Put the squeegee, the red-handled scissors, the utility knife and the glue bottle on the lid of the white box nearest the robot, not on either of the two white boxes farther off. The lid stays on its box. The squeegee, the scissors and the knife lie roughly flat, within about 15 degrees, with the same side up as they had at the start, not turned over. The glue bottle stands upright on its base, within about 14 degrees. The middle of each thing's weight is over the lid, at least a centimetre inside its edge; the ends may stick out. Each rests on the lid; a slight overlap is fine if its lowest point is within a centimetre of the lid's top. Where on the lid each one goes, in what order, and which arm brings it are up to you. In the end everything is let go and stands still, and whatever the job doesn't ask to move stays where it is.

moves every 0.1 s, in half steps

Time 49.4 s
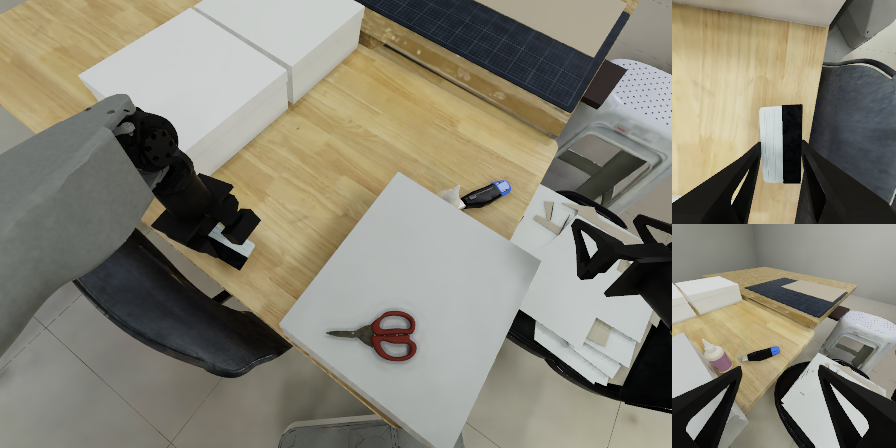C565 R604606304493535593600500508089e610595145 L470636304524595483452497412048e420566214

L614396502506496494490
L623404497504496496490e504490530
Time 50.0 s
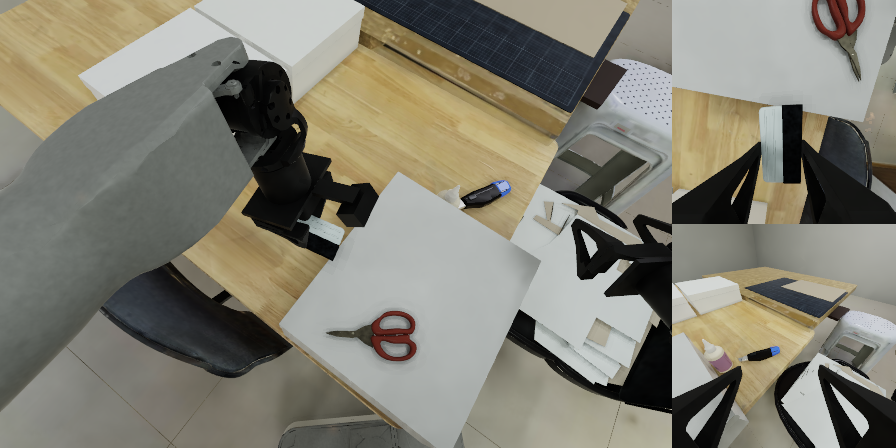C565 R604606304493535593600500508089e610595145 L506615300526596486458498409048e426567222

L644480472504498494490e543516545
L639498468e545514543
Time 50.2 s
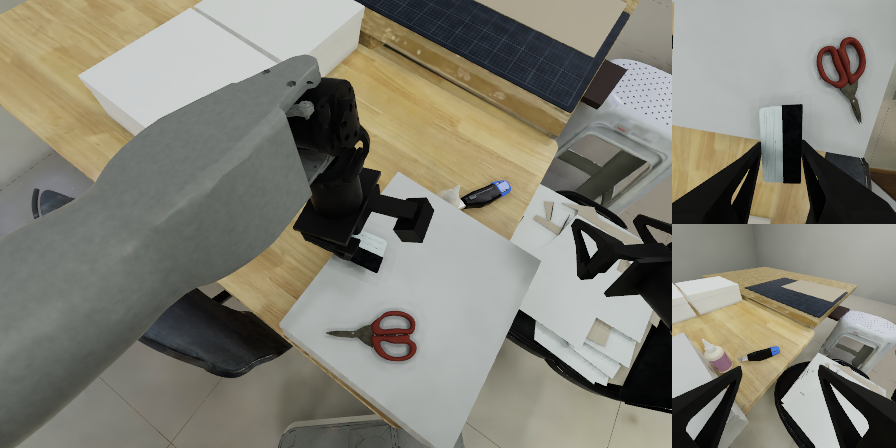C565 R604606304493535593600500508089e610595145 L520616295526595485458497409048e430570226

L604508481
L581510496504498496490
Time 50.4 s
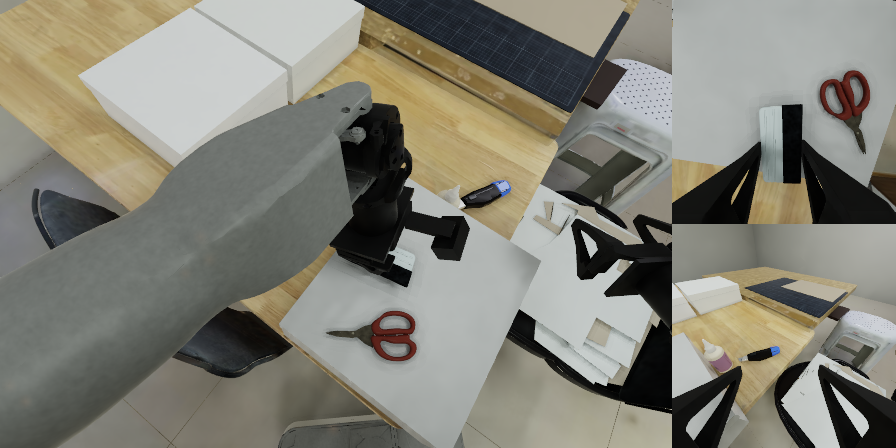C565 R604606304493535593600500508089e610595145 L529618293526595485458498409048e434572228

L556518498
L538524497e513502513
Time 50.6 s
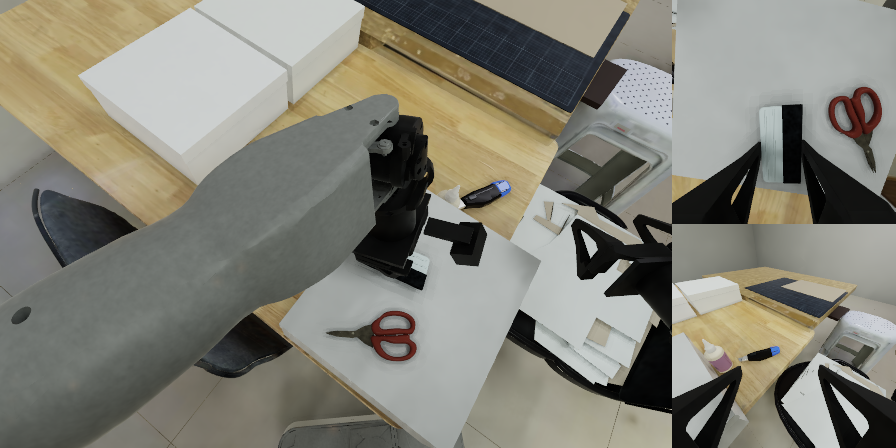C565 R604606304493535593600500508089e610595145 L534621292526595486458498409048e437573229

L522516502e501494510
L508508507
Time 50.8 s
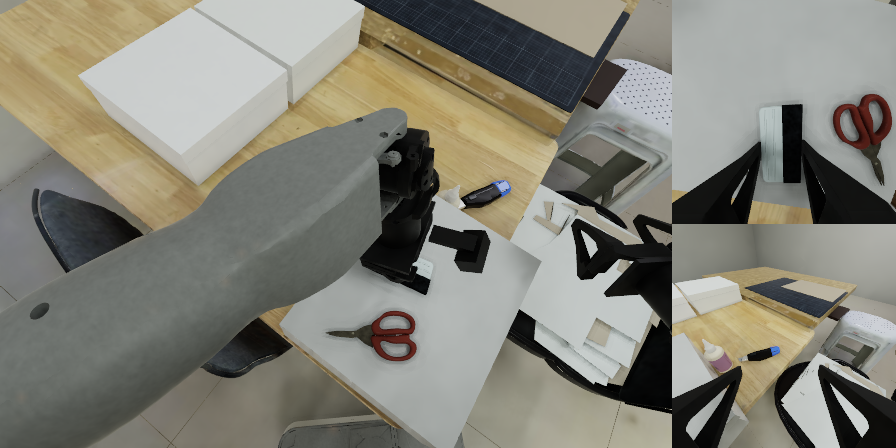C565 R604606304493535593600500508089e610595145 L535623292526595486458498409048e437573230

L503502508
L506498506
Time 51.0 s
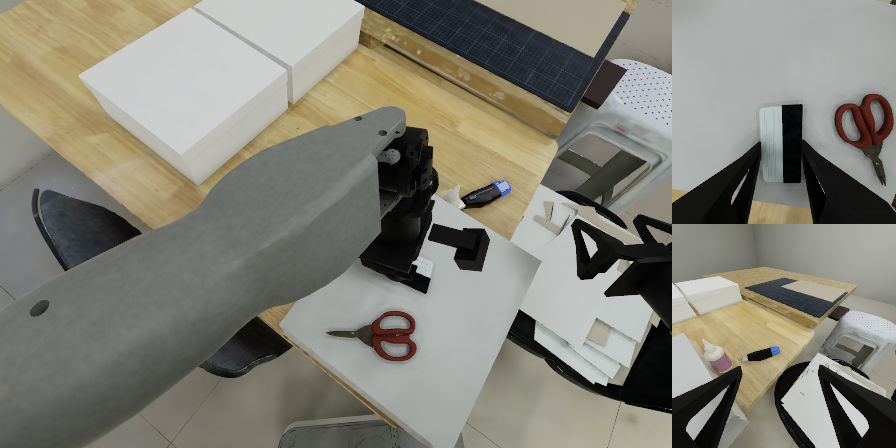C565 R604606304493535593600500508089e610595145 L535623292527595486458498409048e437573230

L506498506
L504498506
L504498506
L504498506
L504498504
L504498504
R495506510500498500500 L504494506502500498519
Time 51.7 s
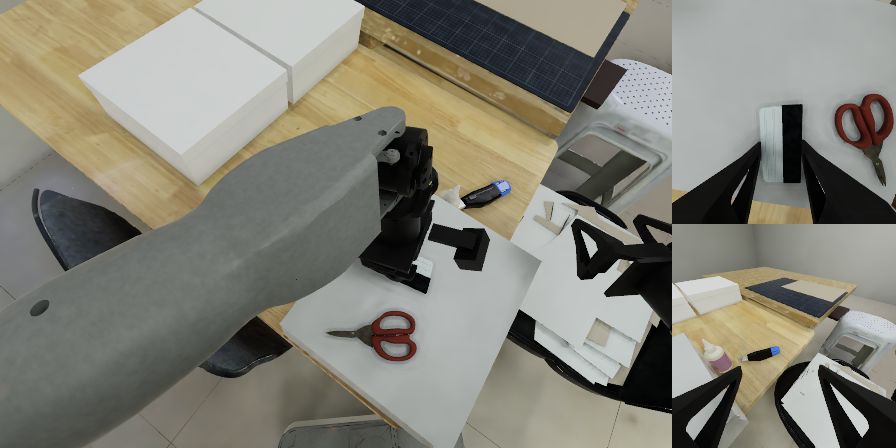C565 R604606304493535593600500508089e610595145 L535623292527595486458498409048e437573230

R493510520498496500500 L506488506504500496519
R486516533494484500500 L502484506504500496518
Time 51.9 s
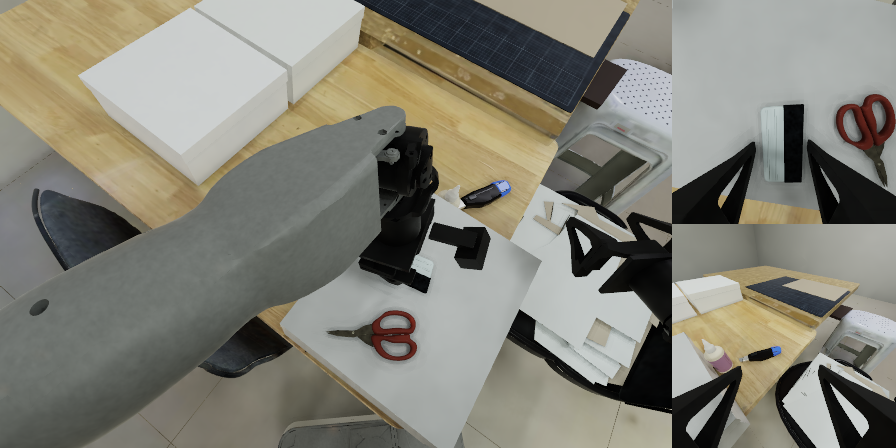C565 R602608306490537592599501511089e612596147 L535622292527595487458499409064e437573230

R481516541492472497500 L498484504
R487512539492468495500 L484468505e477474510
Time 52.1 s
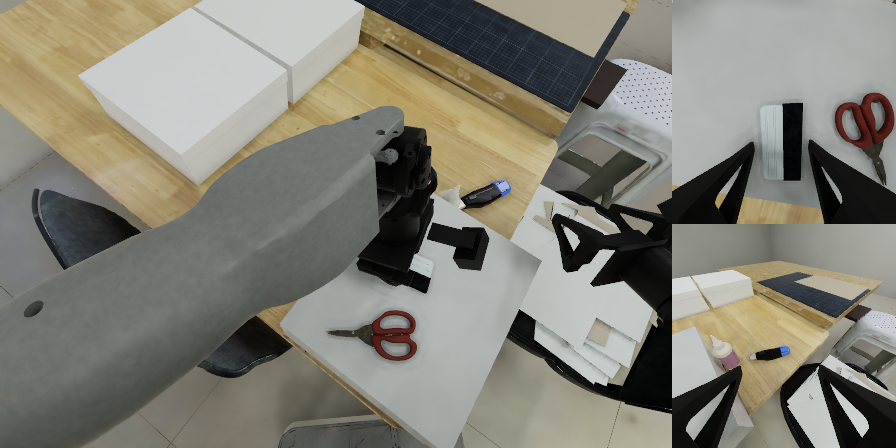C565 R599610309480540590598501522089e617597152 L535622292527595487458499409065e436572230

R496508534492468495500 L472452506e465462512
R496508526490468495500 L438438520
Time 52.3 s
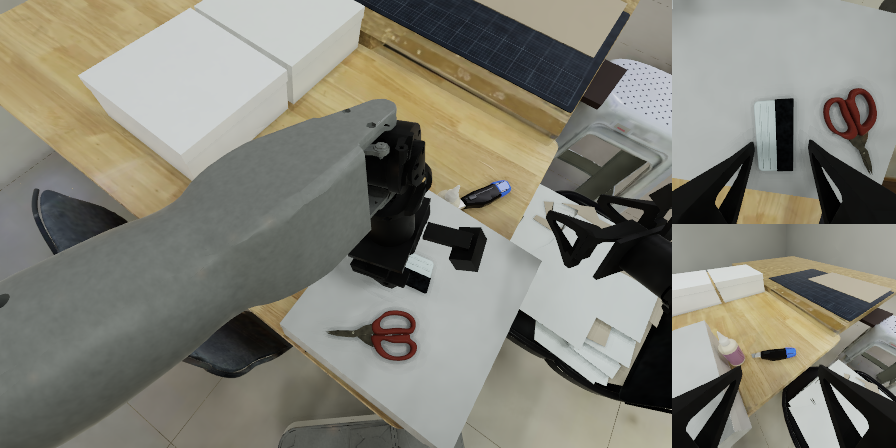C565 R598611312469543585594502533089e625598158 L531618292527595486458499409065e432568230

R498508524490468493500 L416436526
R498506524492466493500 L398452523500498500511
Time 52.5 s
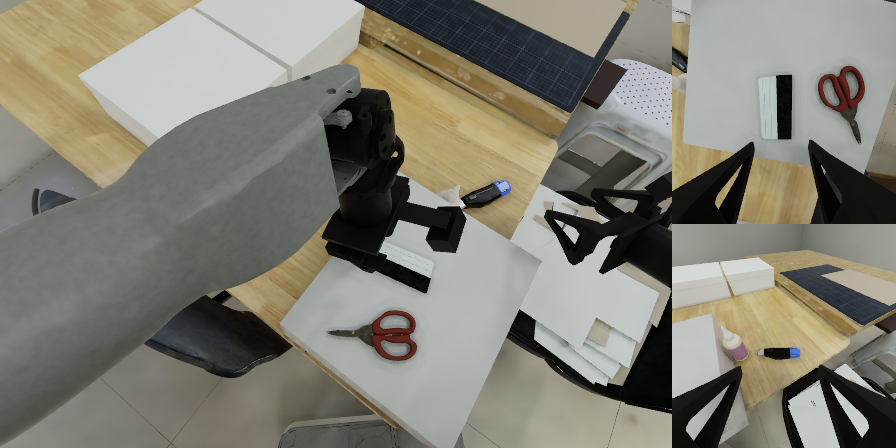C565 R597612314460546579590502544089e633597163 L522613295528595487458500409068e427564229

R498508524493466491500 L390468518500498500511
R498510524493468491494 L391480516502500500517
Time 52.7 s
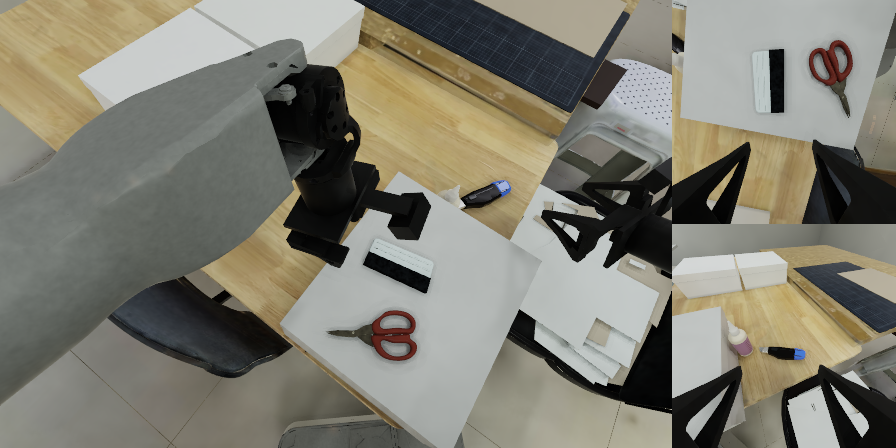C565 R596613315452549573583501555088e642596170 L512610296528595487458500409078e421560226

R498508524493466491494 L390488518502500500512e440446468
R498508526493464491493 L409496512500498500508e452452475
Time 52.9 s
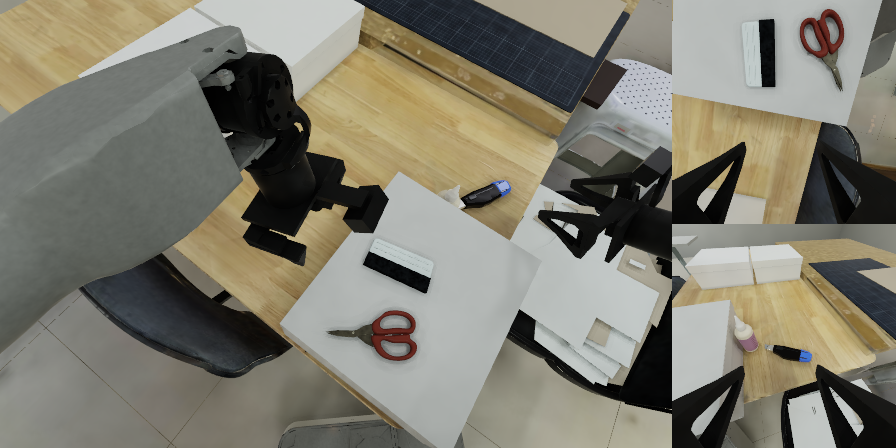C565 R595614317443553564576502566083e649594176 L501610297527595487458499409086e416555223

R502506528493464489500 L425494511
R504506532495464488494 L455488511
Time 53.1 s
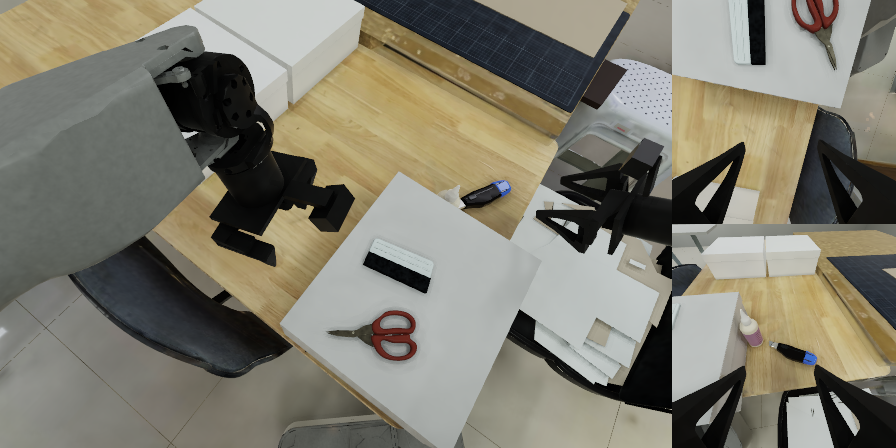C565 R594616318439555556569502573080e654592182 L495611297526596486459498409088e413552221

R502506532495462488500 L475488510
R504506532497462488494 L494490506
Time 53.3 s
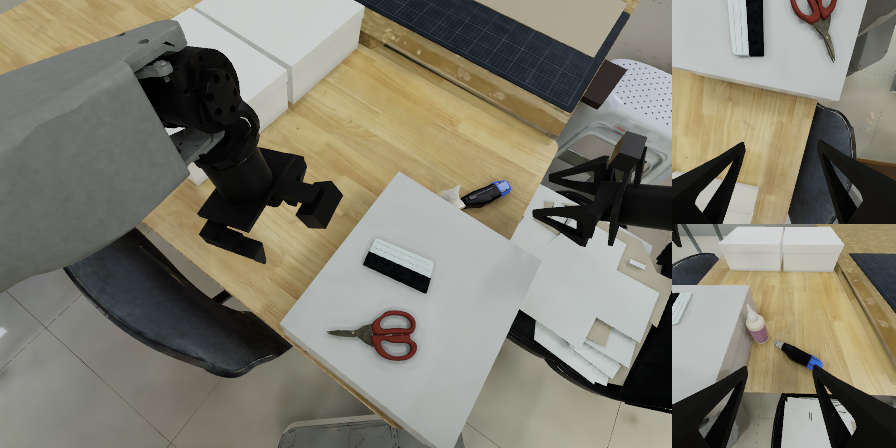C565 R592617319433559545557503582076e660589191 L492611298526596487459498409088e412551220

R508504533499464488500 L502490504
R508504533499468488495 L504490504
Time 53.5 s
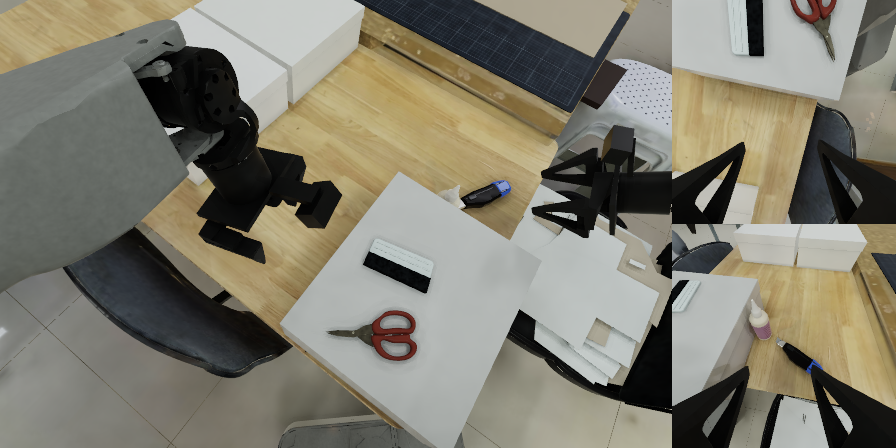C565 R592619322429562532542502591071e665585201 L492611298526596486459498409088e412551220

R506506530499468488500 L504490504
R502506530499468488494 L506490504e493486508
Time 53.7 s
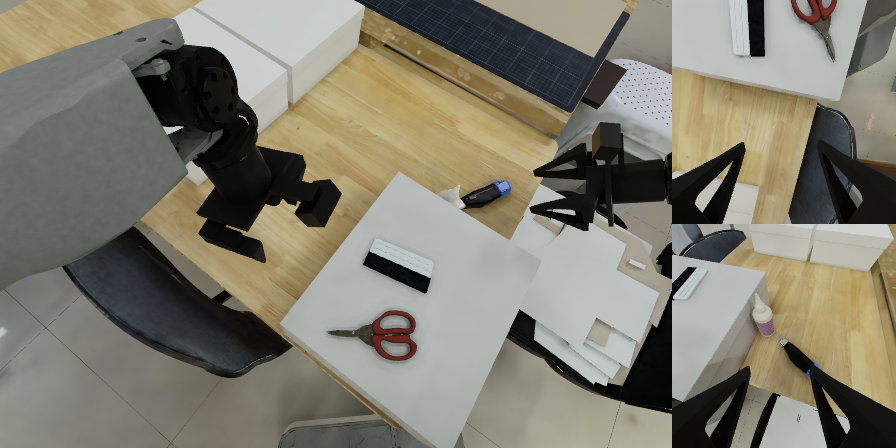C565 R591621323428566522531502595068e666582209 L492610298527595487459499409088e411551220

R504504530499468488500 L504492504e493484508
R504502532501468488495 L500492504
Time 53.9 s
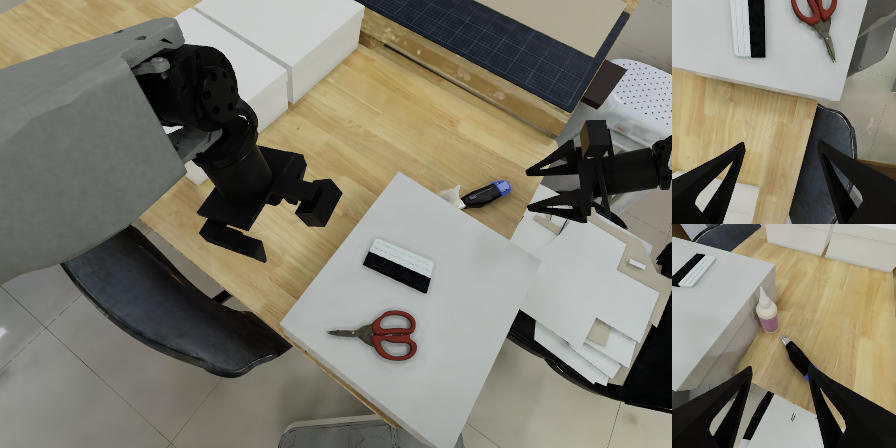C565 R590622325428569512519502598064e666580216 L492610299527595487459499409088e411549220

R504504532503466488500 L500496504
R502506530503466488500
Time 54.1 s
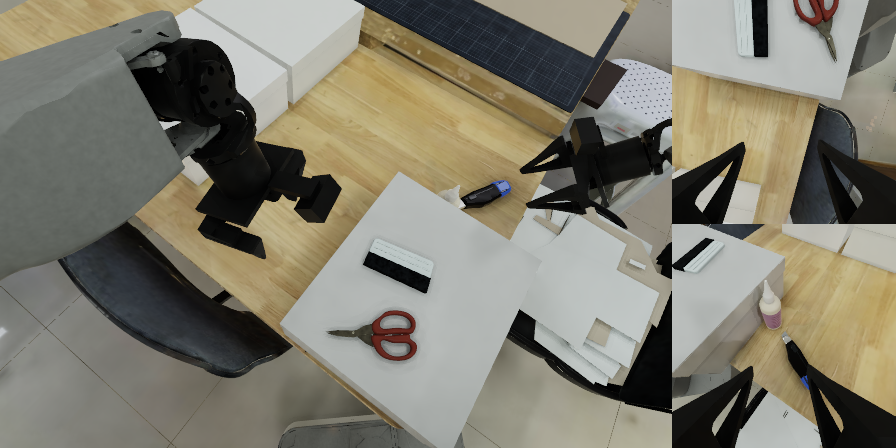C565 R590624326430572503506501600062e665578223 L492609299527595488459500409088e411549220

R500508530501464488500
R498510532503462488500
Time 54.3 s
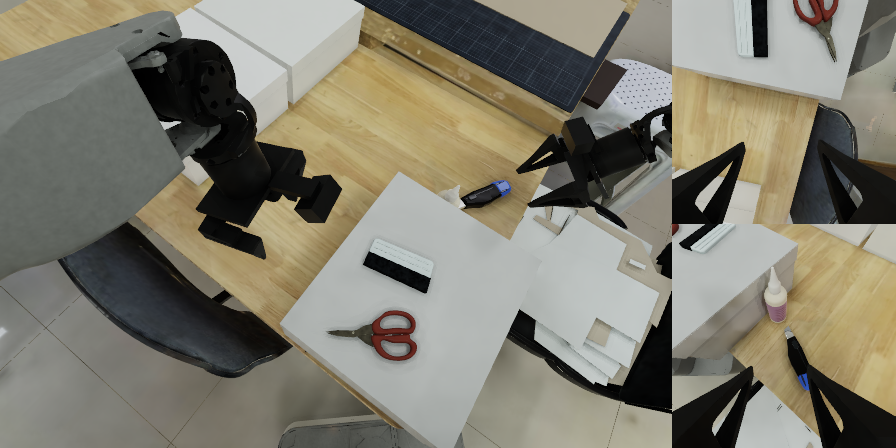C565 R591625327433574495495502600062e665577228 L492609299527595487459500409088e411549220

R493510536505460488500
R490518535505458488500
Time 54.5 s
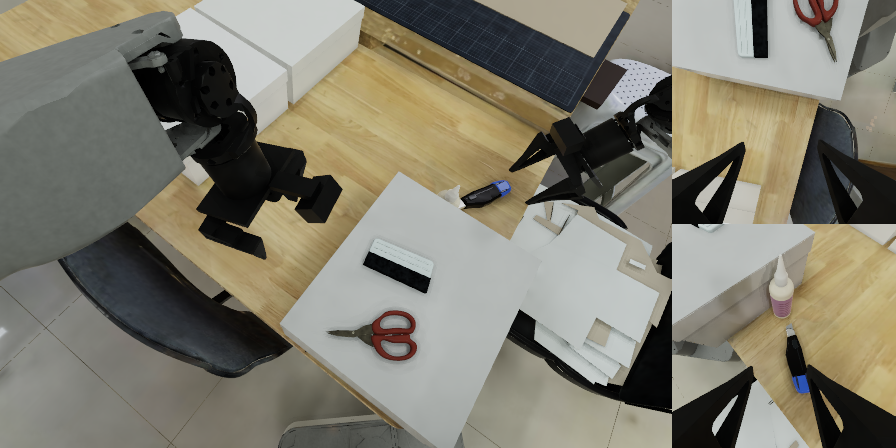C565 R591628330440578484476501597062e660575237 L492609299527595487459500409088e411549220

R487526539505456488500
R485538539505470492500 Le496490506
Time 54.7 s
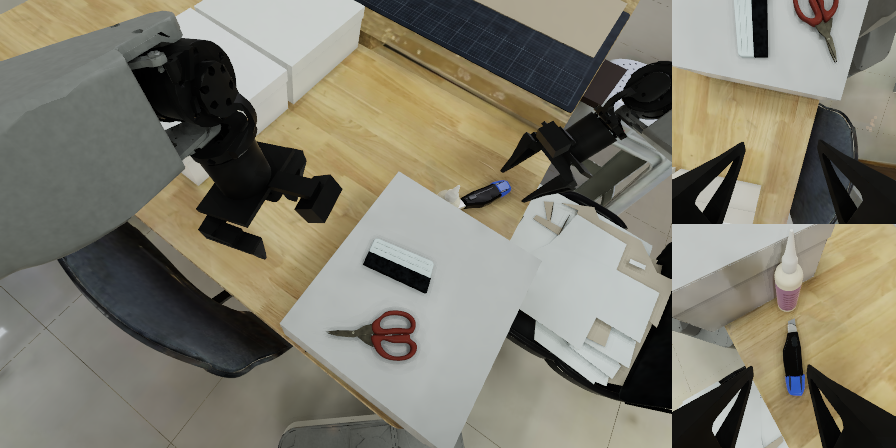C565 R591631332445580478464502593062e656574243 L492609299527595488459500409088e411549220

R483546537504482496500e456490551 Le496488506
R488540521502492500500e476490530 L498496502
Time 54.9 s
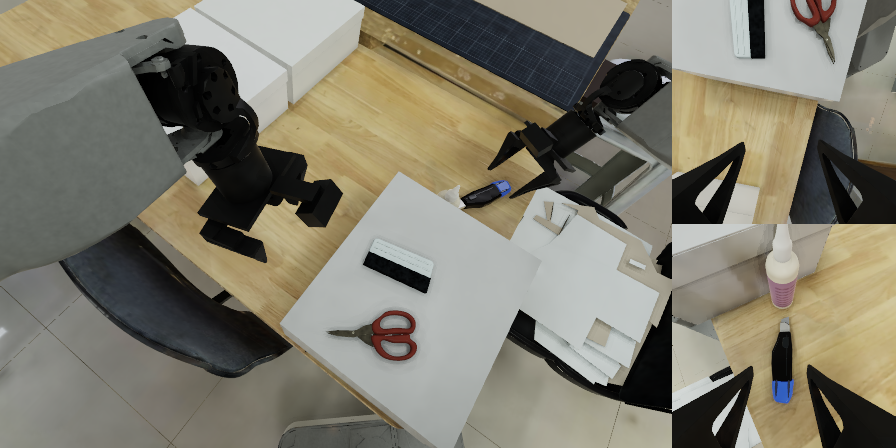C565 R588637336448582475457500590062e651573248 L492610298527595487458499409088e410548221

R497528510 L500496504
R503508510
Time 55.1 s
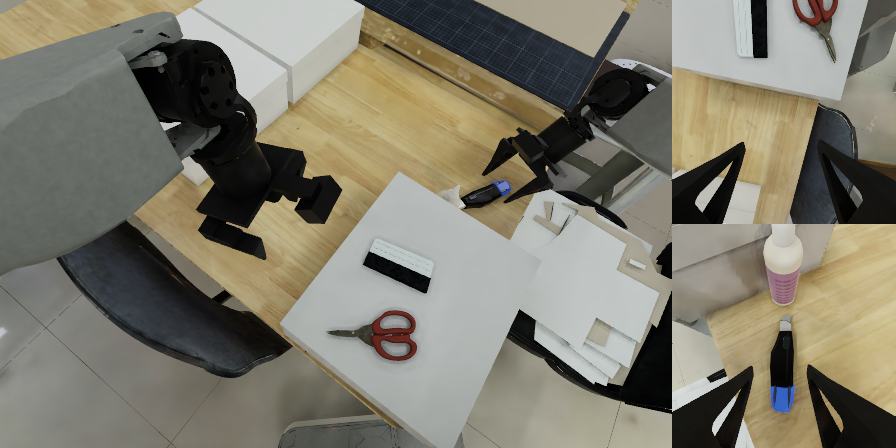C565 R588640336448581474456501590062e650573249 L492609299527595487459500409088e410548221

R504502506
R500496504
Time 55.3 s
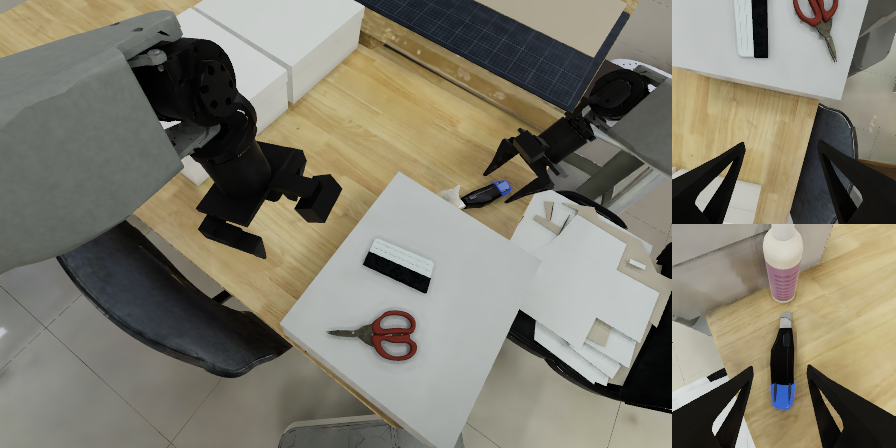C565 R589640336448582474457501590062e650573250 L492609299527595488459500409088e410548221

R500496504
hold
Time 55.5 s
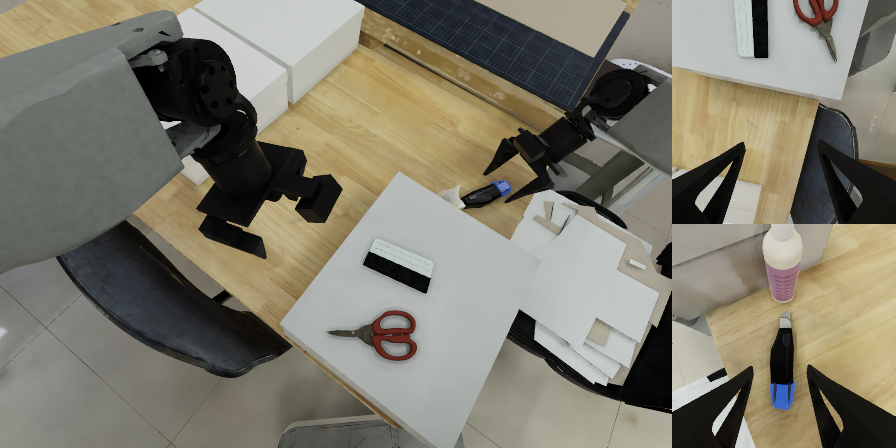C565 R589640336448582474457501590062e650573250 L492609299527595488459500409088e410548221

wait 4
R494508498
R486514493
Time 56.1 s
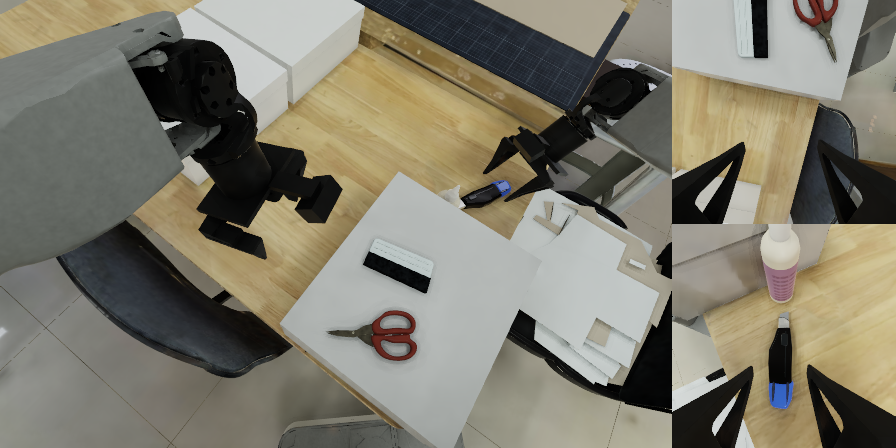C565 R588640337448582475457500590062e650573250 L492609299528595487459500409088e410548221

R481526489
R479534488
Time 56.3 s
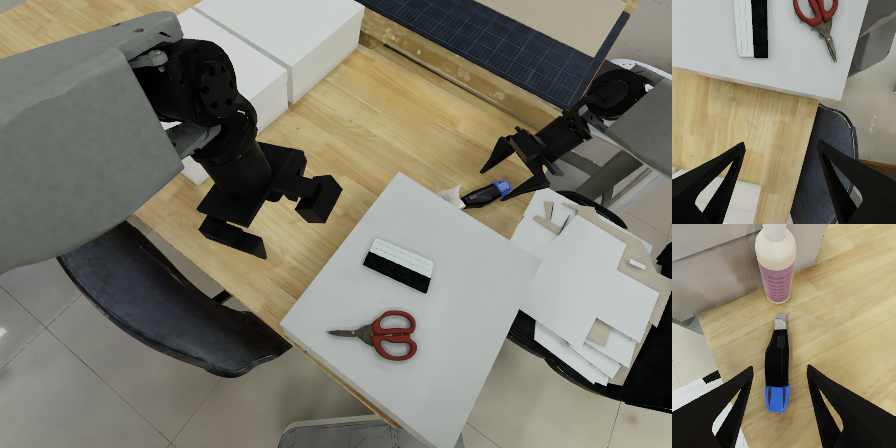C565 R587641337448582476457499591062e649574250 L492609299528595487459500409088e410548221

R483534487
R491530487
